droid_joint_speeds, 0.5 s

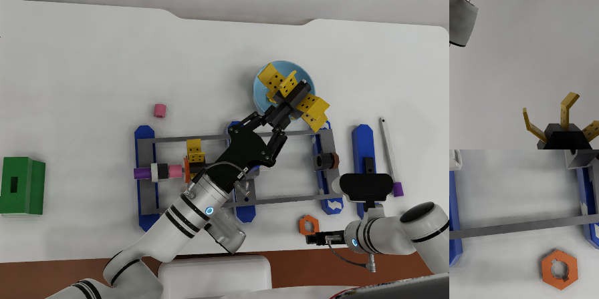R joints 68 87 -6 117 45 -54 -57, 147 -156 88, -2 2 -100, 0 -100 -2, 56. L joints -9 -99 -19 -81 -48 -56 -10, 332 13 330, 70 -68 22, 68 54 -49, 22. Camera 153 197 892, 23 -17 -96, -5 -98 17

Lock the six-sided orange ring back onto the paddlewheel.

[-0.03, 0.09, -0.05, -0.26, 0.02, 0.11, -0.11, 0.01, 0.00, 0.00, 0.00, 0.00, 0.00, 0.00, 0.00, 1.00]
